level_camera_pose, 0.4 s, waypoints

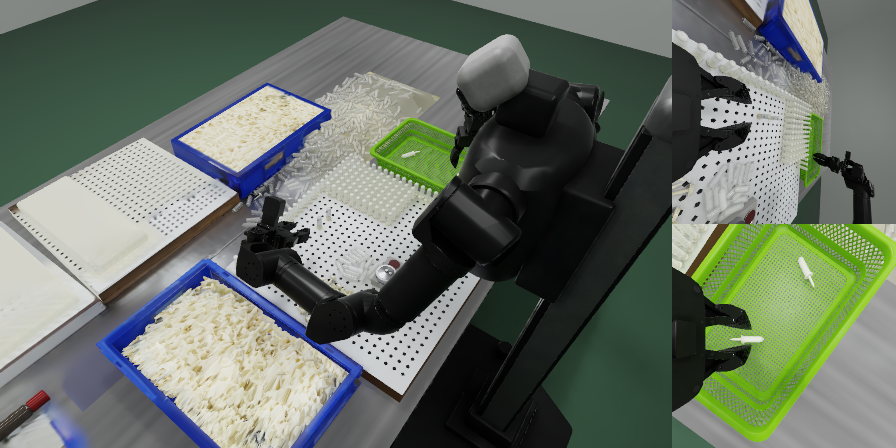R 455 1061 1290, 0 100 8, 100 0 -4, 29. L -102 990 916, 40 50 77, 88 0 -47, 35. Camera 1075, 0 73 69, 100 0 0
R614765572500600508600500496029 L474748479540550577588500453035

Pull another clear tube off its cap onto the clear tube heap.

R594736566492587549599502512030 L474748479541550577588500453036
